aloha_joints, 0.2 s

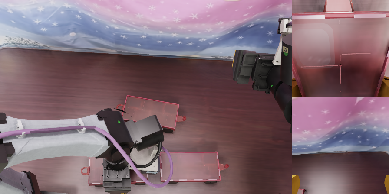R joints 22 53 66 -48 19 12, 277 -223 321, 84 -2 -54, -1 -100 1, 93. L joints -61 89 47 -50 3 21, 103 70 36, -5 1 -100, -99 -13 5, 74. Camera -79 -12 827, 44 4 -90, 9 -100 0
[-1.073, 1.551, 0.823, -0.876, 0.044, 0.369, 0.80, 0.388, 0.929, 1.155, -0.836, 0.340, 0.214, 1.00]

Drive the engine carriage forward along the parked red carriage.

[-1.070, 1.549, 0.829, -0.884, 0.043, 0.373, 0.73, 0.388, 0.929, 1.155, -0.836, 0.340, 0.214, 1.00]
